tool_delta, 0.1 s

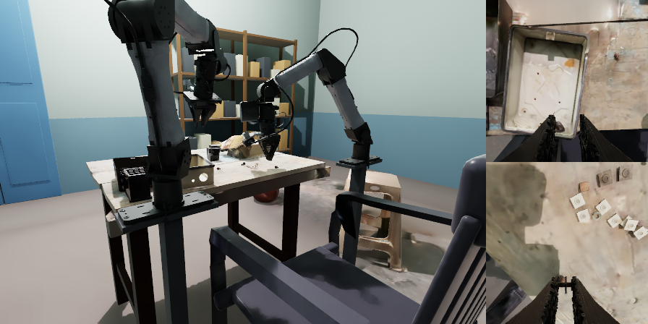R 101 200 941, 7 100 2, -20 0 98, 14. L -137 60 795, -21 93 30, 84 1 54, 22. Camera 245, 0 23 97, 100 0 0

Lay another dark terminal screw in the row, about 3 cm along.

R502486482499507470486 L500500500500500500499
